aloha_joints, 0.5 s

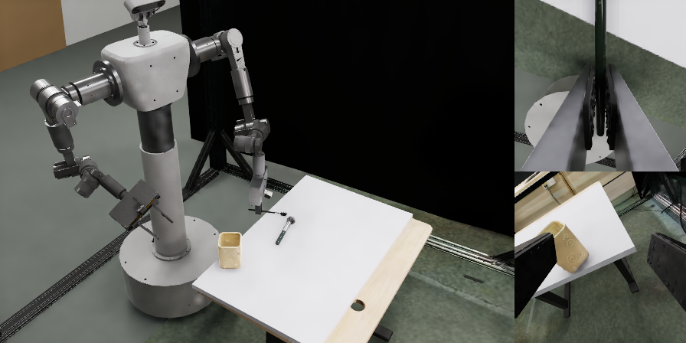R joints 80 -100 -68 -123 37 57 -14, 432 -312 164, 89 19 -41, -1 -89 -45, 67. L joints -117 -99 146 -83 -18 105 -92, 469 134 4, 1 0 -100, 54 -84 1, 5. Torso joints 188. Base. Camera 1602 -1059 1326, -57 60 -56, 72 69 0
[-2.046, -1.722, 2.541, -1.456, -0.314, 1.835, -1.597, 0.06, 1.389, -1.739, -1.181, -2.138, 0.644, 0.989, -0.249, 0.72, 0.188, 0.000, 0.000, 0.000]

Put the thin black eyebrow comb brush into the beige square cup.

[-2.122, -1.723, 2.534, -1.523, -0.402, 1.873, -1.457, 0.00, 1.469, -1.740, -1.245, -2.138, 0.594, 1.077, -0.146, 0.70, 0.188, 0.000, 0.000, 0.000]
